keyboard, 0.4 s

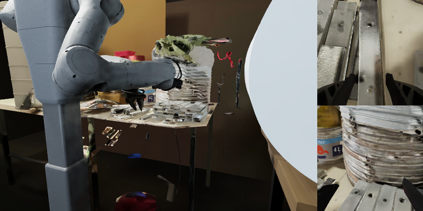R 46 74 950, 11 27 96, 99 -1 -12, 82. L -118 209 1038, 21 86 46, 91 1 -42, 41. Camera 248, 0 18 98, 100 0 0

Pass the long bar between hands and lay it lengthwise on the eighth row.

L> f7 s1 x1
